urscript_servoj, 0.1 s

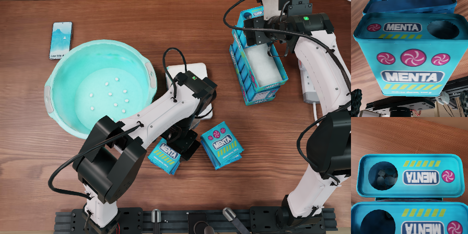R joints 6 112 99 -40 -7 -8, 512 -184 185, 57 17 -80, 27 -96 -1, 79. L joints -43 113 82 -85 1 -5, 190 74 94, -33 25 -91, -60 -80 0, 88. Camera 25 43 903, 30 1 -95, -1 -100 -2
servoj([0.1029, 1.9545, 1.7192, -0.6941, -0.1173, -0.1471]) # right
rq_move(27) # right
servoj([-0.7461, 1.9666, 1.4298, -1.4774, 0.0225, -0.0885]) # left
rq_move(1) # left

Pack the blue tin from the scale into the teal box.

rq_move(132) # right
